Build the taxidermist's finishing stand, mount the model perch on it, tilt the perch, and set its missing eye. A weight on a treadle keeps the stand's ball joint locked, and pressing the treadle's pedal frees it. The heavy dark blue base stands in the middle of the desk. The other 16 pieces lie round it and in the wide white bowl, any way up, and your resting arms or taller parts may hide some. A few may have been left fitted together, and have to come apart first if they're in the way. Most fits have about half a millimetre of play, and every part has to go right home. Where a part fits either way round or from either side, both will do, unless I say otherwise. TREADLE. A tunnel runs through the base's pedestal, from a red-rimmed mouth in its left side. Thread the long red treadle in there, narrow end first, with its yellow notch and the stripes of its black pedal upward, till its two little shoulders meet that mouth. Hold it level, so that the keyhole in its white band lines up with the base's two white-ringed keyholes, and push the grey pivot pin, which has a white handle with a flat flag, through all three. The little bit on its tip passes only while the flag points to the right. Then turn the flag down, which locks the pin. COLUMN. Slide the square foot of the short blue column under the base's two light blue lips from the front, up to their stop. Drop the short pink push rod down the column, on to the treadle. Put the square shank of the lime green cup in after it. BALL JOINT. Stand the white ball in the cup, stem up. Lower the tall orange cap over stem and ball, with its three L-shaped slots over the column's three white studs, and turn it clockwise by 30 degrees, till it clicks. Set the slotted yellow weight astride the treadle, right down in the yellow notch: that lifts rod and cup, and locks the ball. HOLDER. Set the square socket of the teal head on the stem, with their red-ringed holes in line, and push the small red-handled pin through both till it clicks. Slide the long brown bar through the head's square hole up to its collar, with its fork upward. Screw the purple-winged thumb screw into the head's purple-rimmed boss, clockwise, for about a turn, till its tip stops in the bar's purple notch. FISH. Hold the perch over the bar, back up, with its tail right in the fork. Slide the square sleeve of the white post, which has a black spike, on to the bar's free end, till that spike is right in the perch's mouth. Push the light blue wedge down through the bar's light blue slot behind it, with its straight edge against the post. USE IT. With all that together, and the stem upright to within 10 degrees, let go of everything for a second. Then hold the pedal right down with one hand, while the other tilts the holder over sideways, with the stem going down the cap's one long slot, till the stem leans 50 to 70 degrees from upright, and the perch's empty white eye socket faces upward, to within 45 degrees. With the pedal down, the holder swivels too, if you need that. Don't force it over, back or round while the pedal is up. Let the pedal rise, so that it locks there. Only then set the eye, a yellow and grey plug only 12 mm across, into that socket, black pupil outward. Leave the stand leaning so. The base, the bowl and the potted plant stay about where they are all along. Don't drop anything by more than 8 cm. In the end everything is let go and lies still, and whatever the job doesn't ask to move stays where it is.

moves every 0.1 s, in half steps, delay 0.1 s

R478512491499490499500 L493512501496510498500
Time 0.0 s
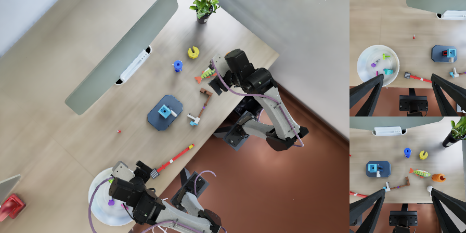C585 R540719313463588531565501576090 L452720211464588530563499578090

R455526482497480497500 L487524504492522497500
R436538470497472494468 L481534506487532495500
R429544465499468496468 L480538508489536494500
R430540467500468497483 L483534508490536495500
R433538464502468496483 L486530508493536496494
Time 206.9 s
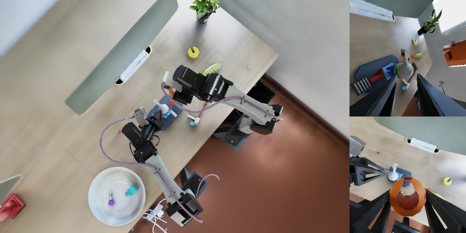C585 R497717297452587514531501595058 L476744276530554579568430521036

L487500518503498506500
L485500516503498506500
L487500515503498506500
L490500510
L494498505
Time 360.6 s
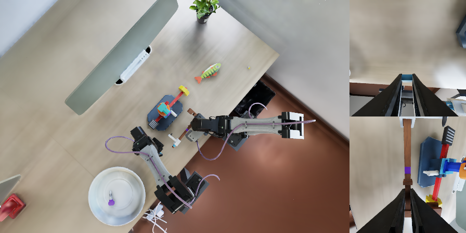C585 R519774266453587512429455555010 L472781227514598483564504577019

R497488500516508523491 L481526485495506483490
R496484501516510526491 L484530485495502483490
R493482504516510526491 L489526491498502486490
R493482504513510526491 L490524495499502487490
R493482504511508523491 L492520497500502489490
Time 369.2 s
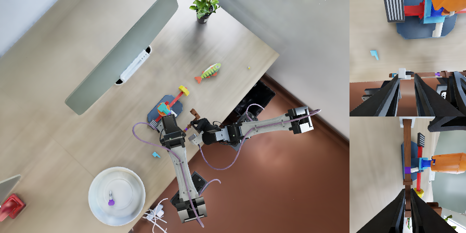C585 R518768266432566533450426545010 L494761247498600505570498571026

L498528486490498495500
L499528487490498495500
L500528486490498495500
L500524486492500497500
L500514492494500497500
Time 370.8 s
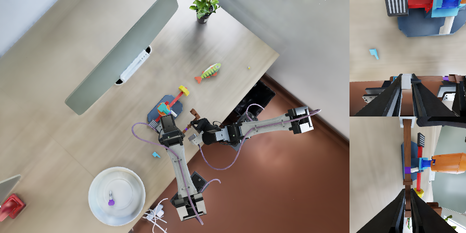C585 R518768266432566533450426545010 L494765245500600500570500572016

L500498500500500500495
L500498500500500500495
L500498500500500500495
L500498500500500500495
L501498501500500500495
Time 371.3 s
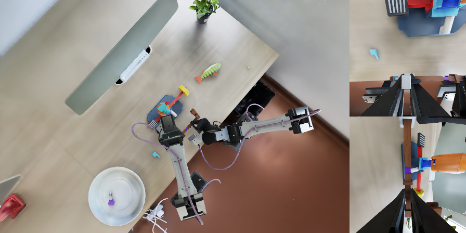C585 R518768266432566533450426545010 L494765245500600500570500572010

L500498500500500500495
L500498500500500500509
hold
hold
hold
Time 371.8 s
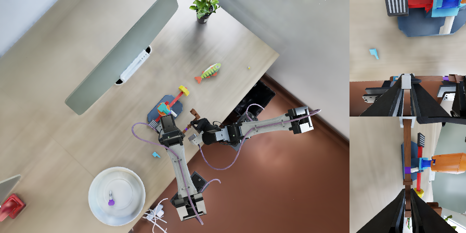C585 R518768266432566533450426545010 L494764245500600500570500572010

L494498497501500501500
L490498493501500504500
L488498490503500506500
L484498485504500507500
L481498485504500507500
L478500482504500510500
L475500479505502511500
R503504503 L470502476504502513500
R503502503 L468502475502502514500
R504504504 L500500500500500500500
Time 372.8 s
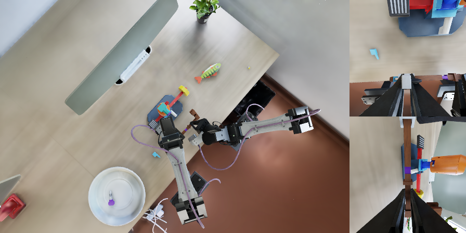C585 R517767265431565532450426545010 L493764244500600504570497572010

R505504506 L500500500
R505504506
R505504506
R505504506
R505504506
R504504504 L500500500497500506514
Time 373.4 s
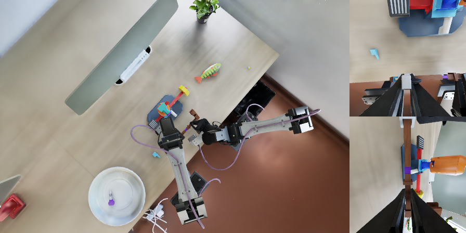C585 R517767265431565531450426545010 L493764244500600504570497571010

R504504504 L501500499494498508505
R503502503 L497500497491502511500
L496502496490508512495
R496498498 L490502490493506510500
R496498498 L486502485494504508500
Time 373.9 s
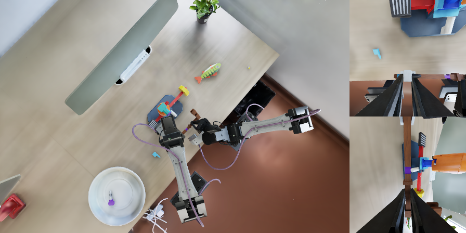C585 R518768266433566533449426545010 L493763244497600500570502571015

R496498498 L484502482496502507500
R496498498 L484502480496504507500
R496498498 L481502477496502504500
R496498498 L481502477
R497498497 L478502471
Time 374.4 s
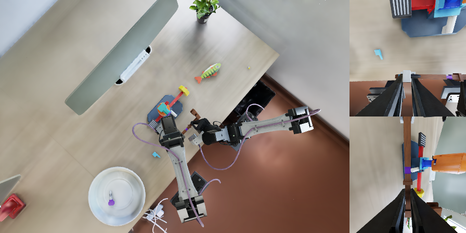C585 R518768266433566533449426545010 L492763243496600500571503570015

L477502470497502506500
L481502471497502506500
L481504468
L483504470500500503500
R503504500 L485504470
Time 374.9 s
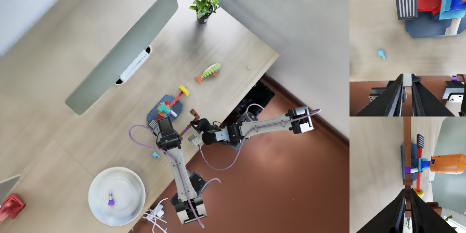C585 R517767266432565533451426545010 L489763241496600499571503571015

R503504500 L487504474501498501500
R503504500 L492502483503500500500
R503504500 L495502486
L498502489
L502502490
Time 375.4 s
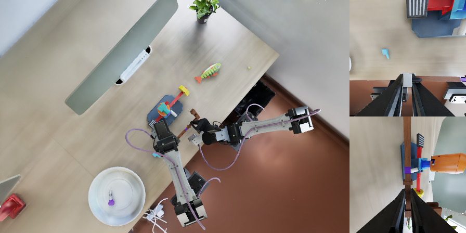C585 R518767266432565533451426545010 L487763238496600499569503572015

L502502490
L500502492
L502502493
L500502494
hold
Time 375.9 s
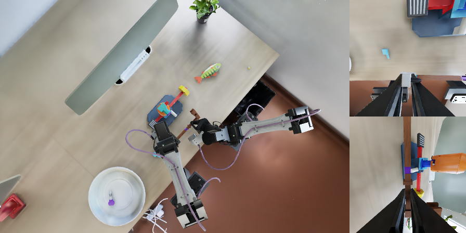C585 R518768266432566533451426545010 L487763238496600500570503572015

hold
hold
hold
hold
L500500497500498500495
L500500497500498500495
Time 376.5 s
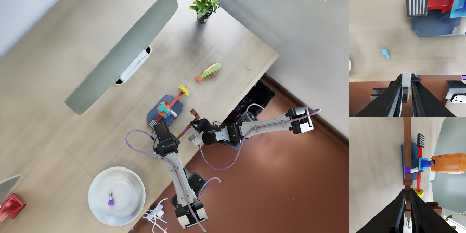C585 R518768266432566533450426545009 L487764237496600501570502571014

L500500497499498501495
L499498499499500501495
L500498500499500501495
L501498501500500500495
L499498501503500500507
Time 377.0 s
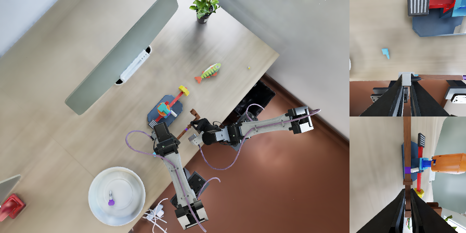C585 R518768266432566533450426545010 L487764237496600500570502572010

L494498500
L490498495
L488498493
L490498493
L490498493
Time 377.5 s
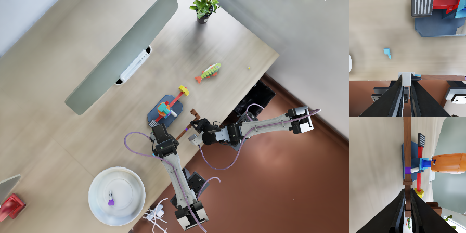C585 R518768266432566533450426545010 L486764236496600500569502572010

L490500493
L490500493
L490500493
L489500491
L490500493
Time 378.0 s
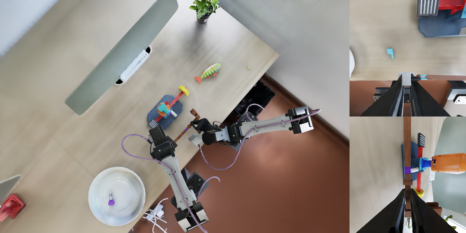C585 R518768266432566533450426545010 L484764233496600500569503573010

L490500493
L490500493
L490500493
L494500497
hold
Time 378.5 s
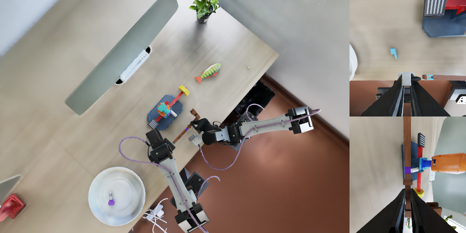C585 R518768266432566533450426545010 L481763231496600500569503573010

hold
hold
hold
L498500504
L498500504
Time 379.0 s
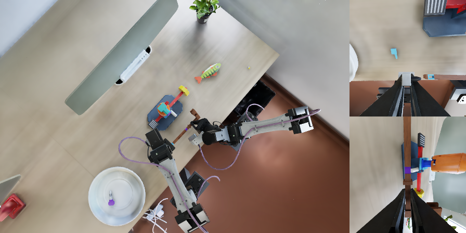C585 R518768266432566533450426545010 L482764231496600500570503572010

L500500506
L500500506
L500500506
L500500503
hold
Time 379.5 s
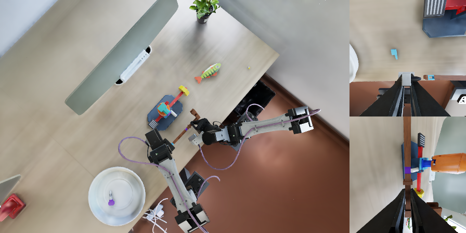C585 R518768266432566533450426545010 L481764231495600501570502572010

hold
hold
L482504489504500502500
L462508480506498503500
L441520492511496512500
L430528516516496518500
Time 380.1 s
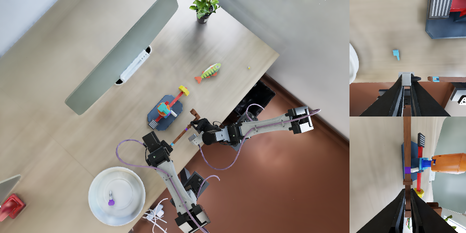C585 R518768266432566533450426545010 L477765228495600503567501574010

L432532533519500520500
L424534541520498525500
L415538547522494529500
L418538544520494528500
L411536542522492532500
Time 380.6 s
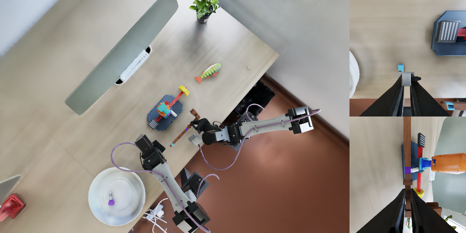C585 R518768266432566533450426545010 L466772233484597515565499576010

L404530543524490535500
L414522537520492530500
L408520537523490533500
L401518535526488539500
L421514527519490532500
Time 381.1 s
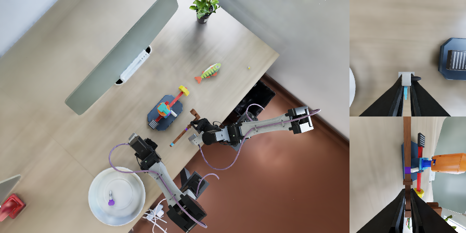C585 R518768266432566533450426545010 L452778237467591526561499579010

L421510524520490533500
L416502524523490536500
L430502519517492530500
L433504513516490529500
L434498515517490530500
